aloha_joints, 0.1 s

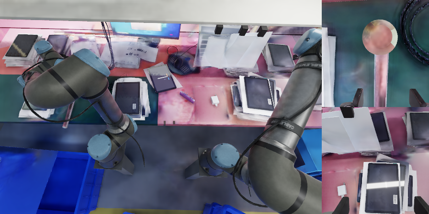R joints -117 -71 -90 -83 103 -23, 358 -571 1284, 51 -1 -86, -2 -100 0, 88. L joints -39 -101 -111 -58 92 50, 418 625 887, 0 0 -100, 3 -100 0, 65. Camera -178 13 1790, 46 1 -89, 6 -100 2
[-0.673, -1.755, -1.944, -1.014, 1.602, 0.868, 0.75, -2.046, -1.240, -1.570, -1.447, 1.798, -0.403, 1.00]

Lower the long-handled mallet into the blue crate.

[-0.655, -1.819, -1.996, -0.901, 1.598, 0.909, 0.74, -2.046, -1.240, -1.570, -1.447, 1.798, -0.403, 1.00]
